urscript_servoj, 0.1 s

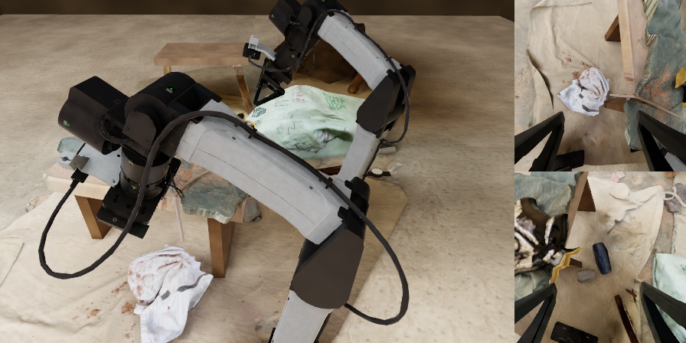R joints -23 77 107 -89 -24 -34, 266 -274 348, 58 20 -79, 31 -95 -1, 98. L joints 4 80 108 -89 20 -10, 278 199 340, 48 -30 -82, 6 -93 37, 83. Camera -65 539 704, 32 -76 -56, -92 -38 -1
servoj([-0.4042, 1.3471, 1.8638, -1.5599, -0.4246, -0.6020]) # right
rq_move(0) # right
servoj([0.0781, 1.3948, 1.8909, -1.5575, 0.3436, -0.1754]) # left
rq_move(39) # left

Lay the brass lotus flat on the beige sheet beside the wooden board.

servoj([-0.3314, 1.3079, 1.8506, -1.5887, -0.5769, -0.7373]) # right
servoj([-0.0031, 1.3905, 1.9117, -1.5490, 0.5533, -0.4872]) # left
rq_move(50) # left
